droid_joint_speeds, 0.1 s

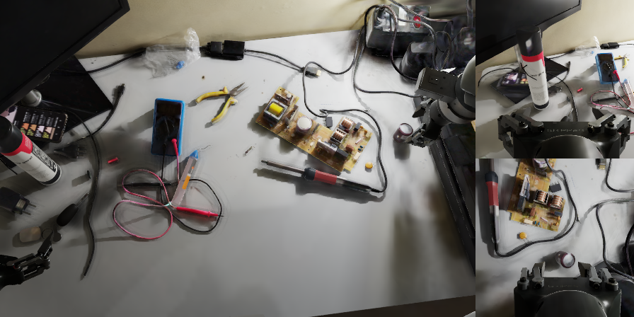R joints -126 -27 54 98 49 -29 -30, 439 -412 89, 18 5 -98, 89 -43 14, 56. L joints 129 -70 -74 -136 -27 30 30, 302 351 173, 79 -19 -59, -27 -96 -4, 102. Camera 88 -4 999, 34 -4 -94, -12 -99 0

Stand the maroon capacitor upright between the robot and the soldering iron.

[0.01, -0.35, -0.21, -0.10, 0.16, 0.08, 0.05, 0.45, 0.00, 0.00, 0.00, 0.00, 0.00, 0.00, 0.00, 0.00]
